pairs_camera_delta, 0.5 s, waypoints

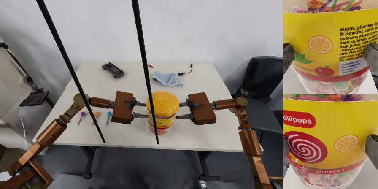R 174 83 660, -97 17 19, 2 -70 72, 62. L 15 78 659, 96 19 19, 0 71 -71, 60. Base. Camera 679, 0 -71 -70

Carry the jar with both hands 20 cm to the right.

R: position x=+53 y=+0 z=-1 rotation rx=+0.0 ry=+0.1 rz=+0.1 grip=-1 | L: position x=+53 y=+1 z=+0 rotation rx=+0.2 ry=+0.0 rz=+0.2 grip=-1 | base forward=+0 left=+0 turn_left=+0.0
